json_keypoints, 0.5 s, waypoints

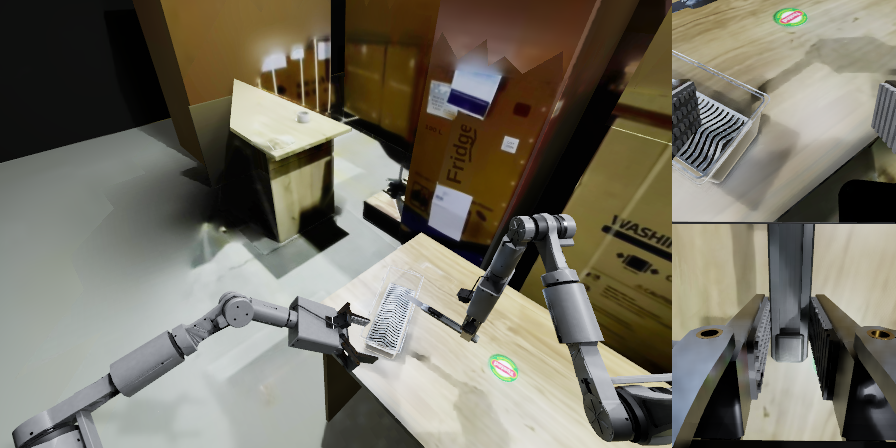R 487 -320 151, 1 1 -100, 76 -65 0, 20. L 445 -79 174, 9 -84 -53, -99 -10 0, 81. Base. Camera 57 1 838, 77 0 -64, 1 -100 0
{"right": {"points": [486.1, -321.1, 270.7, 471.4, -306.7, 150.7, 502.0, -332.7, 150.6]}, "left": {"points": [434.3, 21.9, 238.3, 394.9, -84.2, 174.2, 495.0, -73.8, 174.3]}, "base": [0.0, 0.0, 0.000]}

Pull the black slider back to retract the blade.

{"right": {"points": [457.2, -224.2, 266.8, 446.3, -225.1, 146.9, 466.2, -224.1, 146.7]}, "left": {"points": [434.1, 21.9, 238.5, 394.9, -84.2, 174.2, 494.9, -73.5, 174.2]}, "base": [-0.1, 0.0, 0.000]}
